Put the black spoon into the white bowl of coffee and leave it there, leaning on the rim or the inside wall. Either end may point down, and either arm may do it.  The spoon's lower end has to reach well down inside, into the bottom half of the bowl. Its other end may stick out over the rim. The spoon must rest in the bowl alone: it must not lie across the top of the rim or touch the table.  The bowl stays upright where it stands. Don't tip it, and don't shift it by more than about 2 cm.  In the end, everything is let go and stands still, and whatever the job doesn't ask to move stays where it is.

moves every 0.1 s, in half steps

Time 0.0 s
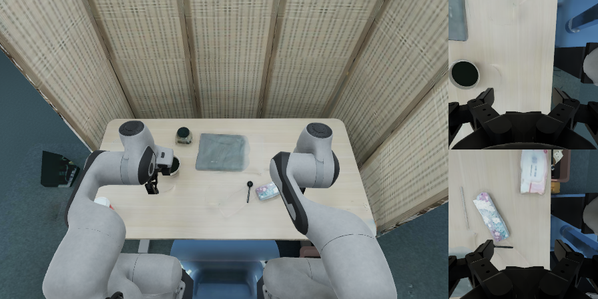C557 R561727355499600497495497400085e556640239 L431727359500600498500498400085e431641242

R485514508500488500460
R468528517500476500460
R455544524500472500460
R455548527501472501460
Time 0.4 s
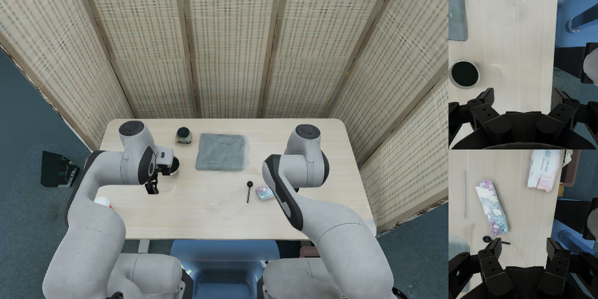C557 R554733358500600498512498401059e557638244 L431727359500600498500498400085e431641242

R456546525501474501468
R455546524500474500477
R455548524500472500486
R456548525500472503495
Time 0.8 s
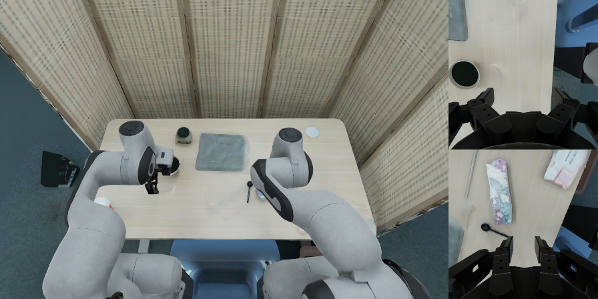C557 R545743363500600498532498405031e558635254 L431727359500600498500498400085e431641242

R460548523500474503500
R460550523500474500500
R460552523500472500500
R462554522500472500500
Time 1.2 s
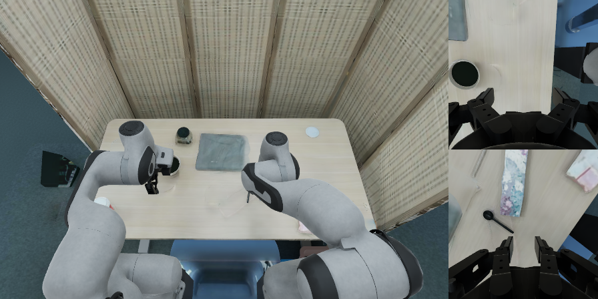C557 R536754367500600498551498414031e557633266 L431727359500600498500498400085e431641242

R467554522501472501500
R466554520501472501500
R467558519500474500500
R470560519500474500500
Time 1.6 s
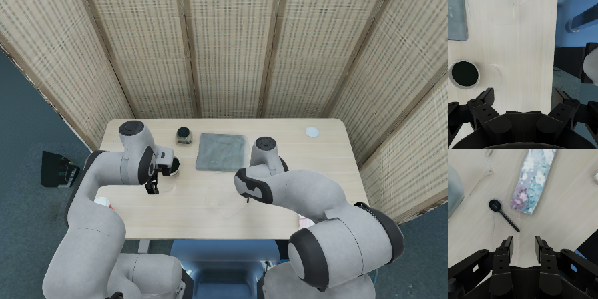C557 R529765370500600498568499426031e554633280 L431727359500600498500498400085e431641242

R477558517501472501500
R482552514501472501500
R486544509500472500500
R486538509500472500500
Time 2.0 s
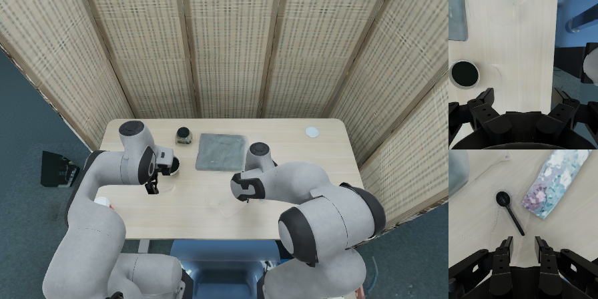C557 R526776373500600499582499442031e551635291 L431727359500600498500498400085e431641242

R491532508500474500500
R495528506501474501500
R497522503501472501500
R497520503500472500500
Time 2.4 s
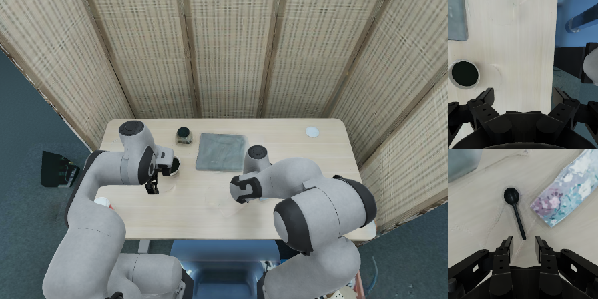C557 R525781373500600499592500460031e549636296 L431727359500600498500498400085e431641242

R499512501500484500500
R499512504500486500500
R500512503500482500500
R499514501500484500500
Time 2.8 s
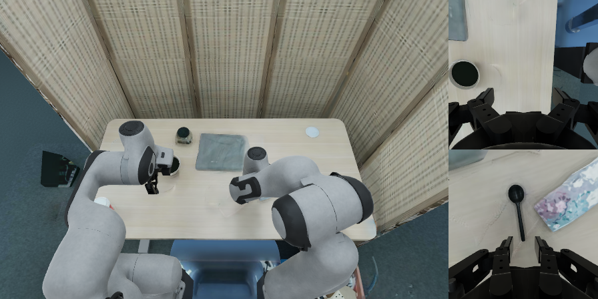C557 R524784373500600499596500472031e549637299 L431727359500600498500498400085e431641242

R500514503501482501500
R500514503500478500500
R501514501500482500500
R499508501500492500500
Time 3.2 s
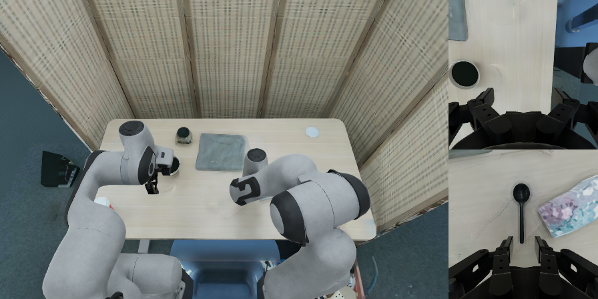C557 R524786373500600499599500484031e548638301 L431727359500600498500498400085e431641242

hold
hold
hold
R499518501500500500490
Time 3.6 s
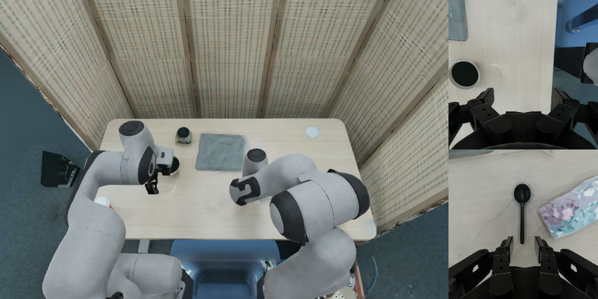C557 R524786374500600499599500485030e548638302 L431727359500600498500498400085e431641242

R496534502500500500490
R497530503500500500493
R497524503
R499518504
